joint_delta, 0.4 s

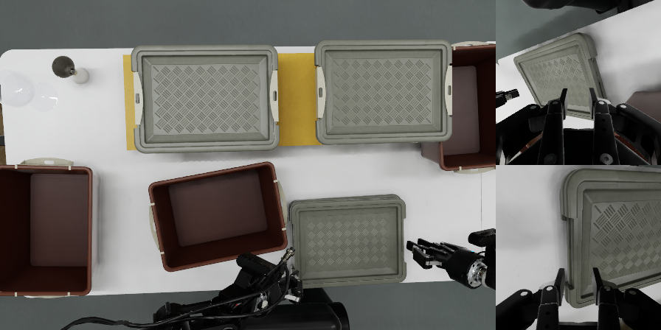R joints 107 -54 -76 102 -44 11 15, 268 -304 79, 15 36 -92, -2 93 36, 34. L joints -54 33 -14 -117 40 -22 43, 230 22 132, 3 -57 -82, 30 79 -54, 30. Camera 523 181 1033, -5 -8 -100, -2 -100 8

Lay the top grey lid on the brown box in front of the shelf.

R471515514493507483497499 L243308748621223750511499
